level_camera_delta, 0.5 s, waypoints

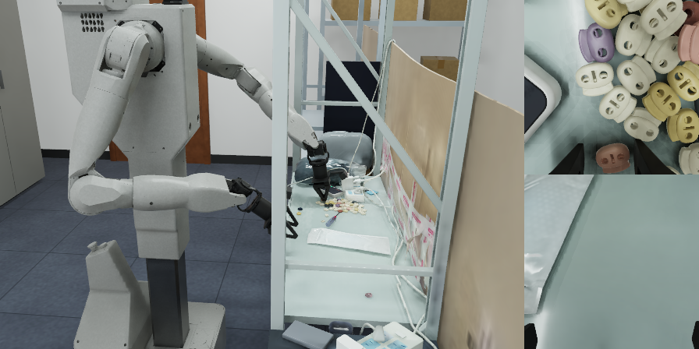R 101 688 1383, 82 56 -8, -10 -1 -100, 89. L 251 767 1832, 18 98 -2, -19 1 -98, 29. Base. Camera 782, 0 34 94, 100 0 0

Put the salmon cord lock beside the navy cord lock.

R500500500 L497496498500501500482
